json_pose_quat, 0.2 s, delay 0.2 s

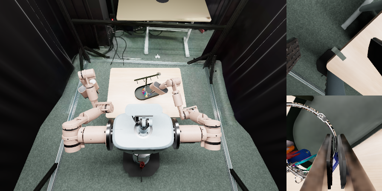R 518 -111 91, 27 33 -91, -37 -83 -41, 5. L 426 425 183, 2 0 -100, 69 -73 2, 82. Camera -191 16 1357, 47 -2 -88, -2 -100 2
{"right": {"position": [0.518, -0.111, 0.091], "rotation": [0.193, -0.953, 0.213, -0.099], "gripper": 0.005}, "left": {"position": [0.426, 0.425, 0.183], "rotation": [0.005, 0.929, 0.369, 0.011], "gripper": 0.082}}

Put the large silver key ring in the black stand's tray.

{"right": {"position": [0.524, -0.099, 0.069], "rotation": [0.182, -0.957, 0.214, -0.071], "gripper": 0.001}, "left": {"position": [0.426, 0.425, 0.184], "rotation": [0.005, 0.929, 0.370, 0.011]}}
